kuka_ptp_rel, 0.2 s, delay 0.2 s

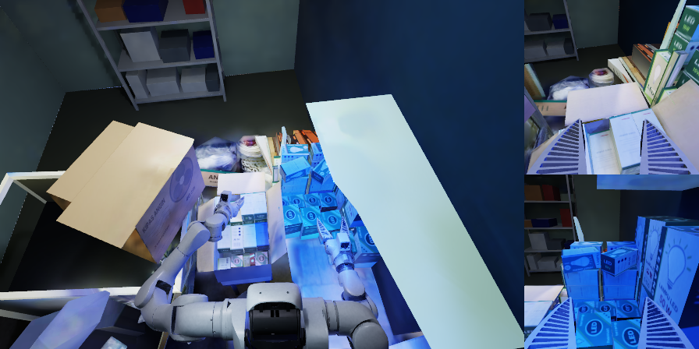R joints -110 -14 15 -163 23 -33 -9, 412 -257 378, 94 4 -34, 4 -100 0, 98. L joints 41 48 20 -125 -79 49 46, 595 181 269, 75 -13 -64, -17 -99 0, 84. Camera -90 15 1524, 55 2 -84, -1 -100 -3

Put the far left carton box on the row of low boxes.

R: GRIP(98.3)
L: PTP_REL {A1 3.12, A2 -3.33, A3 -1.44, A4 1.70, A5 4.15, A6 -1.20, A7 0.69}
L: GRIP(84.9)
